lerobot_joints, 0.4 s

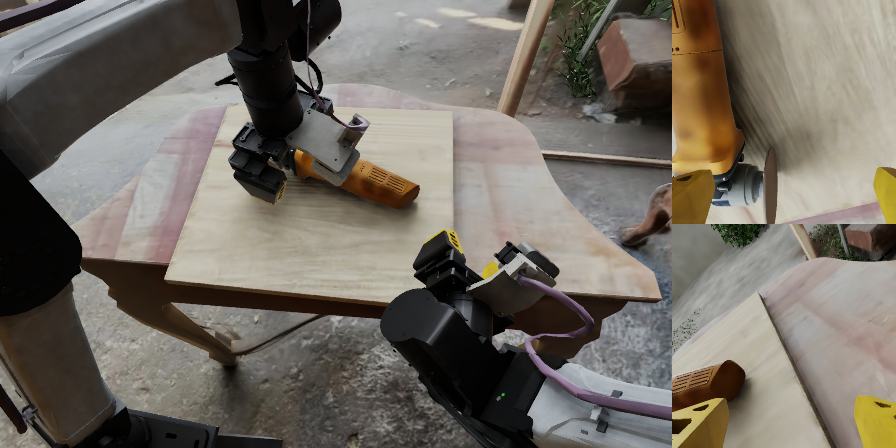R joints 62 99 34 22 61 72, 283 -86 91, 94 -10 -33, -27 -82 -51, 66. L joints -24 116 107 -81 0 84, 356 153 147, -1 -1 -100, -95 31 0, 84. Camera 55 3 568, 46 16 -87, 17 -98 -9
{"right_j1.pos": 62.0, "right_j2.pos": 98.7, "right_j3.pos": 33.9, "right_j4.pos": 21.7, "right_j5.pos": 61.5, "right_j6.pos": 72.4, "right_grip.pos": 70, "left_j1.pos": -23.8, "left_j2.pos": 116.5, "left_j3.pos": 107.1, "left_j4.pos": -80.7, "left_j5.pos": 0.3, "left_j6.pos": 84.3, "left_grip.pos": 89}

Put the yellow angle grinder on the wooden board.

{"right_j1.pos": 62.0, "right_j2.pos": 98.6, "right_j3.pos": 33.5, "right_j4.pos": 22.2, "right_j5.pos": 61.6, "right_j6.pos": 71.9, "right_grip.pos": 71, "left_j1.pos": -24.0, "left_j2.pos": 116.8, "left_j3.pos": 107.3, "left_j4.pos": -81.2, "left_j5.pos": -0.1, "left_j6.pos": 84.2, "left_grip.pos": 90}
